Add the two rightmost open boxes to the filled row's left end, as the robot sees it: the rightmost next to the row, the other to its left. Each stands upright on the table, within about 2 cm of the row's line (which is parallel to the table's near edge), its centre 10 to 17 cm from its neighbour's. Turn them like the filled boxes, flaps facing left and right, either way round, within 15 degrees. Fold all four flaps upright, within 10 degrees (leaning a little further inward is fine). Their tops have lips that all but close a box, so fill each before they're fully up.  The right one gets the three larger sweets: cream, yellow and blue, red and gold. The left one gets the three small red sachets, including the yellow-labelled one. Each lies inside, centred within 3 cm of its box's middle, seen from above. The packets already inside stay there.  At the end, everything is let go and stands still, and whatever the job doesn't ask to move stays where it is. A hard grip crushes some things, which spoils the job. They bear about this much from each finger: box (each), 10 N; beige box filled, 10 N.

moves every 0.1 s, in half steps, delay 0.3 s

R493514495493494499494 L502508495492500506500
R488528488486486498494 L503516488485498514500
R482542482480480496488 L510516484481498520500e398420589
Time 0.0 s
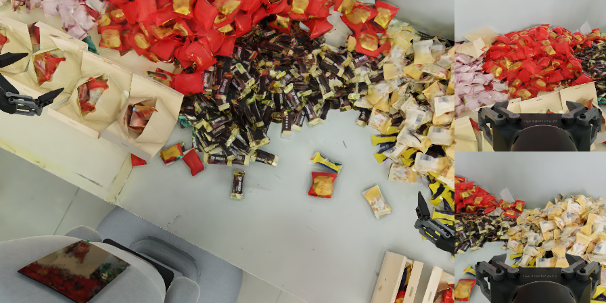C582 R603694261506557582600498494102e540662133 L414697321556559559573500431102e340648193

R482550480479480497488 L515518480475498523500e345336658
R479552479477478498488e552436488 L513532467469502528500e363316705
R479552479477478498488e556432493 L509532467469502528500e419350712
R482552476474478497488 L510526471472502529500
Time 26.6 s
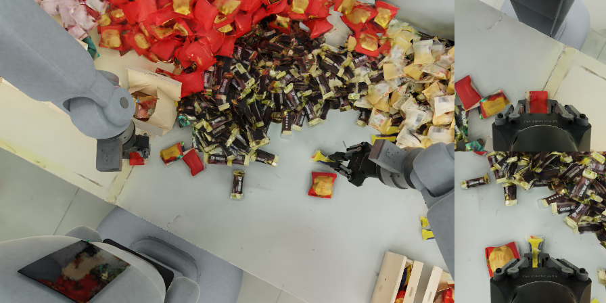C582 R558738280458589519541501591013e588611198 L449739282500599486400499497036e407587323

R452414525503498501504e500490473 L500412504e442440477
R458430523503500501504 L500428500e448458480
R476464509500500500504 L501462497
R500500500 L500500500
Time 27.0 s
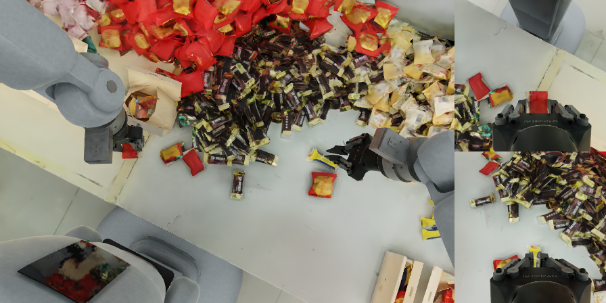C582 R553721284458589519542500591008e588607194 L449722284500599486400499497036e400576320

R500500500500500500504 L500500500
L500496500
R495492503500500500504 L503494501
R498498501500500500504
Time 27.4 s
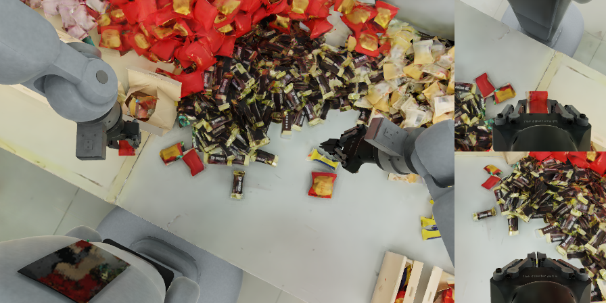C582 R550717285458589519542500591001e588606193 L449718284500599486400499497036e395573318

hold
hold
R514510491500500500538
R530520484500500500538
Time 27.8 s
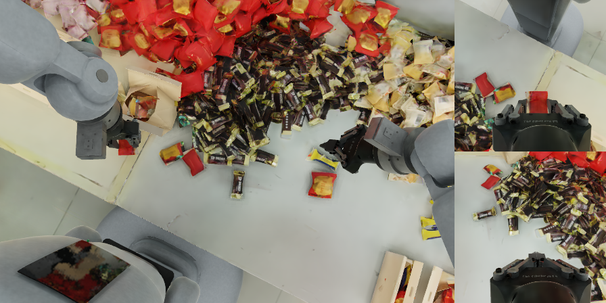C582 R550717285458589519542500591004e588607192 L449717284500599486400500497036e395573318

R543532475500500500530
R544534472498500501511
R529524482
R526520485
R524522484
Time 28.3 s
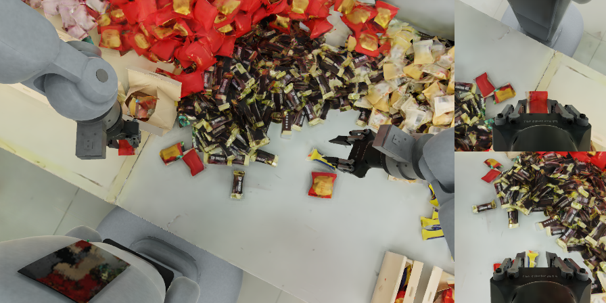C582 R556721282457588519541499591037e588607191 L449717284500599486400500497036e395572318

R526524481
R519518484
R511518490
R504520494
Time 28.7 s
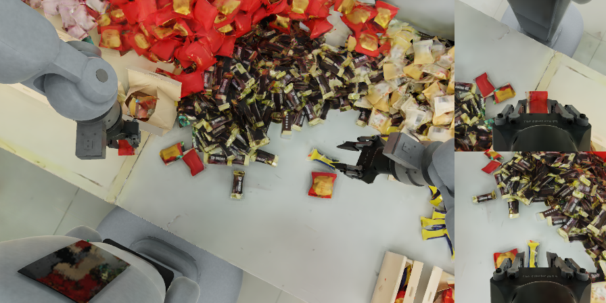C582 R560724280457588519541500591038e588609191 L449717284500599486400500497036e395572318

R504522494e500516500
R503520496e500516500
R502516499
R504516498
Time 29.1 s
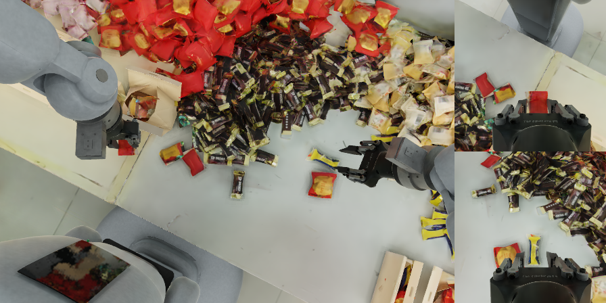C582 R561727279458589519541500591038e588610191 L449717284500599486400500497036e395572318

R500510500
R502506499
hold
hold
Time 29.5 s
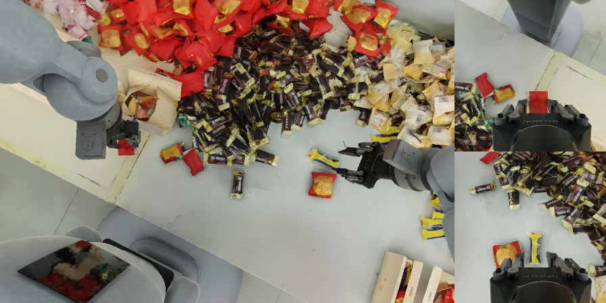C582 R561730279457588519541500591038e588612192 L449717284500599486400500497036e395572318

R494516505
R486532509
R482534509
R487530504500498500500
R488526503
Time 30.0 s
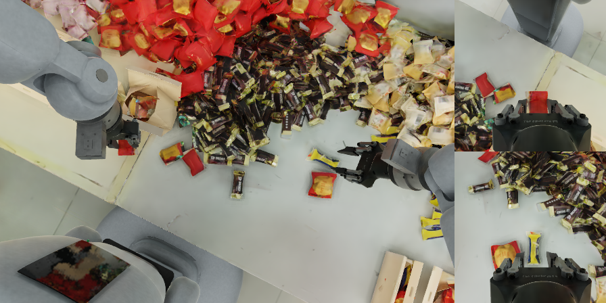C582 R559733280458589519541500591038e588613194 L449717284500599486400500497036e395572318

R489528501
R493518499497500499494
R498510496497500499494
R501502497500500500488
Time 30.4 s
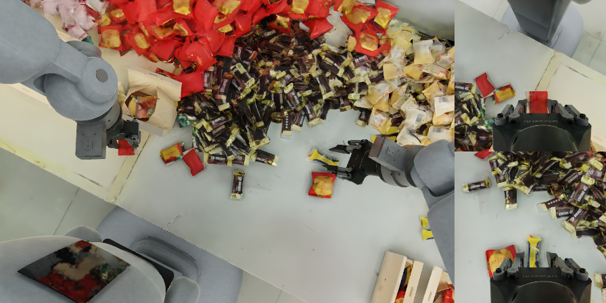C582 R557738282458588519540499591038e588615196 L449717284500599486400500497036e395572318

R503502496500500500488
R503502496500500500488
R503502496500500500488
R503502496500500500488
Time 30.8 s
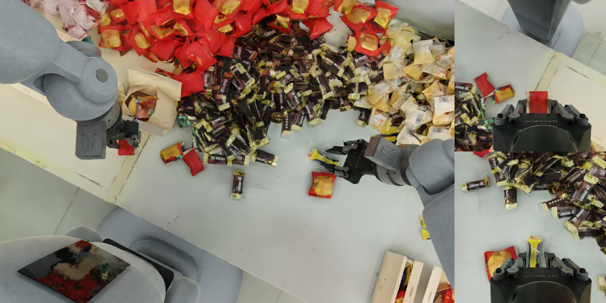C582 R557738282458589519540500592026e588616198 L449717284500599486400500497036e395572318

R504502498500502500490
R502502499500500500492
R500502500500500500493
R499500498500500500495
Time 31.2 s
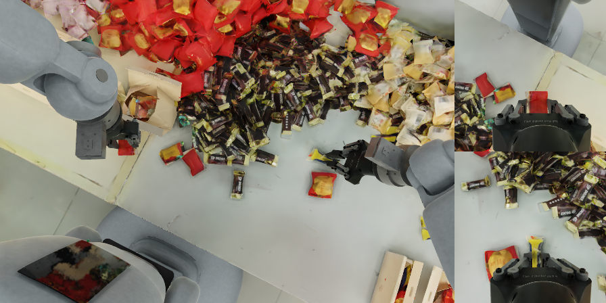C582 R557738281458589519540500592013e588616197 L449717284500599486400500497036e395572318

R499500498500500500495
R496472502500500500504
R493444503
R476414518
